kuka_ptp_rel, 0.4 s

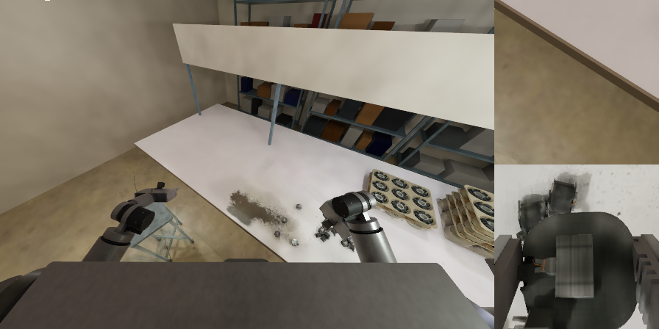R joints 111 -100 75 96 -6 -116 83, 330 -394 191, 7 -2 -100, 92 38 6, 32. L joints -82 -88 111 -116 18 62 -22, 508 421 244, 75 -1 -66, -1 -100 1, 78. Torso joints 140. Base. Camera 80 -1 890, 69 0 -72, 0 -100 1

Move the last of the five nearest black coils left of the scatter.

R: PTP_REL {A1 6.35, A2 1.27, A3 17.95, A4 -18.71, A5 4.93, A6 7.50, A7 -7.43}
R: GRIP(0.0)
L: GRIP(76.7)
